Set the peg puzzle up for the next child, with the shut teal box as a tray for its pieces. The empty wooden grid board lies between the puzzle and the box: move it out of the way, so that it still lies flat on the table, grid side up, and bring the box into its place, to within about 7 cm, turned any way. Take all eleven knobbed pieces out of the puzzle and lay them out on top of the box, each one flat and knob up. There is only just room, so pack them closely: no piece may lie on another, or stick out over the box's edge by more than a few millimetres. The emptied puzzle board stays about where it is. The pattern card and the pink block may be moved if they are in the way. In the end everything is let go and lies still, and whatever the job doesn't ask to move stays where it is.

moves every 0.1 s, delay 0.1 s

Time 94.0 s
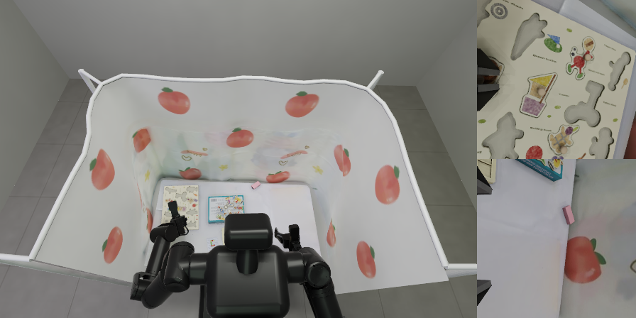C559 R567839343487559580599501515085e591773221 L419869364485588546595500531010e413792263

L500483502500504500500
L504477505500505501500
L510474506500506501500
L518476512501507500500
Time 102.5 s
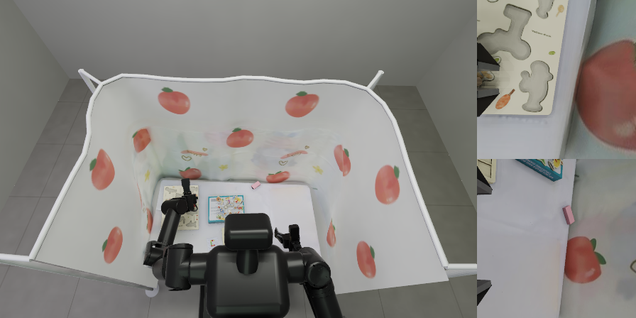C559 R567839343487559580599501515085e591773221 L432868397491587548598500518020e420795295

L503508499
L503505499
L503502499
L502501499
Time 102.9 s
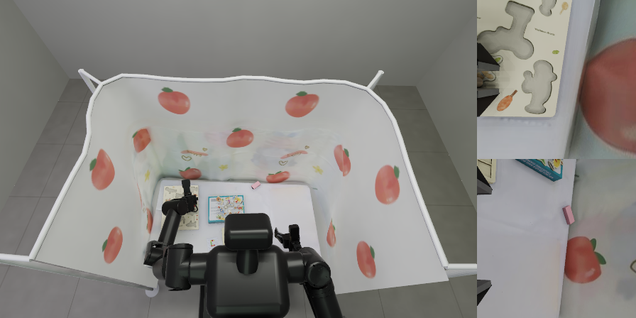C559 R567839343487559580599501515085e591773221 L433870397491587548598500518020e420795295

L502501499
L502501499
L502501499
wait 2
L501500500500499500488
L502501500500499500488
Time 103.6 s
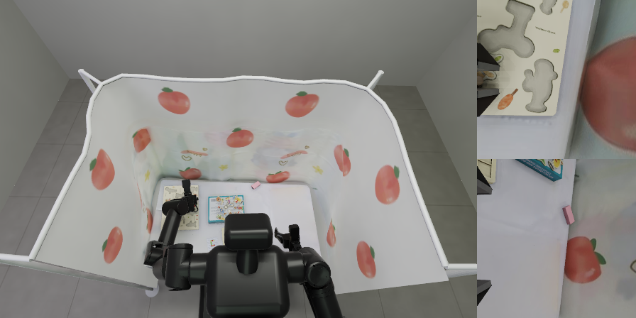C559 R567839343487559580599501515085e591773221 L433870396491588548598500518015e420795295

L501500500500500500492
hold
L499498500
L499497500
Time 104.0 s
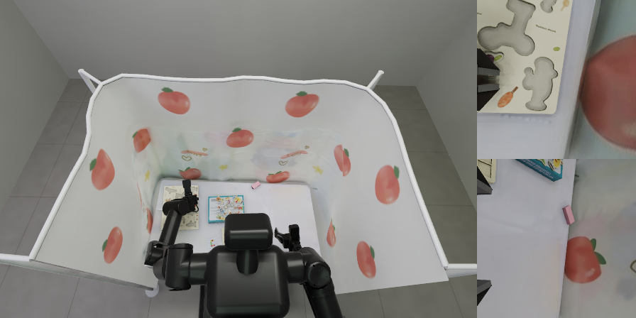C559 R567839343487559580599501515085e591773221 L434870396491588548598500518010e420795295

L499490501500501500500
L499484500500502500500
L502478497500504500500
L507476493500505500500
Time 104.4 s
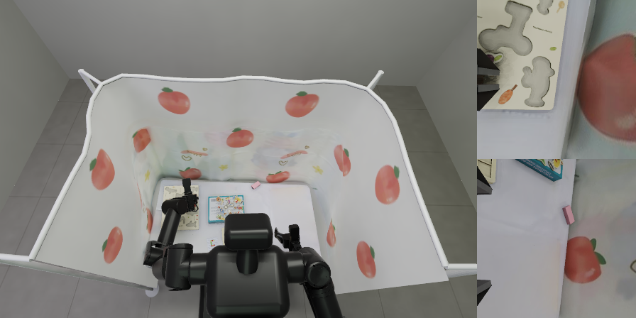C559 R567839343487559580599501515085e591773221 L435864396494588547599499514010e419794294

L512478488501507501500
L516481484501508501500
L520489480500507500500
L521493480500506500500
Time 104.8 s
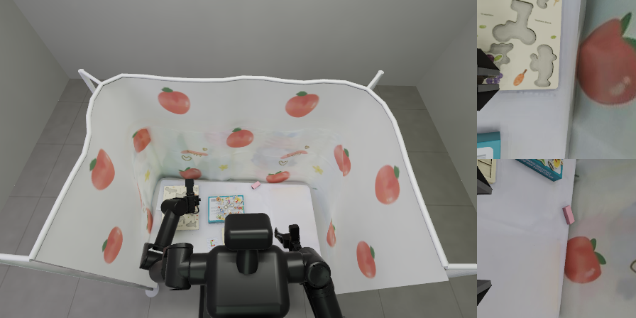C559 R567839343487559580599501515085e591773221 L442856390498587549600500504010e417794290

L523498478499506501500
L524500477499506501500
L526502477500506500500
L525502477500506499500
